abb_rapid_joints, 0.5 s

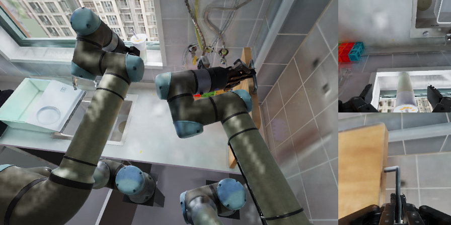R joints 112 -117 115 -104 -169 169, 331 -215 538, 43 -89 -18, 0 -21 98, 9. L joints 81 -110 100 -112 -87 -4, 484 281 458, 53 -3 -85, 6 100 0, 87. Camera -118 -33 983, 52 13 -85, 14 -99 -7
T_ROB_R: MoveAbsJ [112.4,-117.3,114.5,-104.1,-168.8,168.9], vmax, fine, tool0;
T_ROB_R: g_MoveTo 9.2;
T_ROB_L: MoveAbsJ [80.8,-110.0,99.7,-111.9,-87.3,-4.5], vmax, fine, tool0;
T_ROB_L: g_MoveTo 87.2;

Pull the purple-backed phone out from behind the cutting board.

T_ROB_R: MoveAbsJ [113.4,-116.9,113.2,-97.8,-168.9,174.2], vmax, fine, tool0;
T_ROB_R: g_MoveTo 0.2;
T_ROB_L: g_MoveTo 87.5;
